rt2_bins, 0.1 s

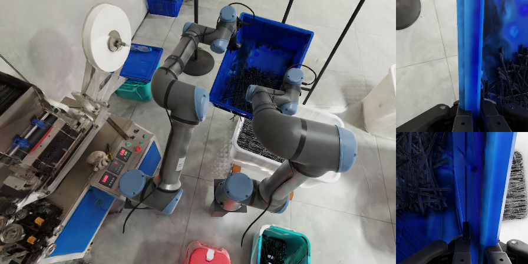R 471 -507 823, 16 -20 -97, -43 -90 11, 11. L 795 -222 922, 32 -19 -93, -40 -91 5, 5. Camera -197 -46 1778, 46 0 -89, 3 -100 2

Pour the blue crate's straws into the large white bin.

0 128 124 126 126 125 128 254 128 124 129 127 126 128 255
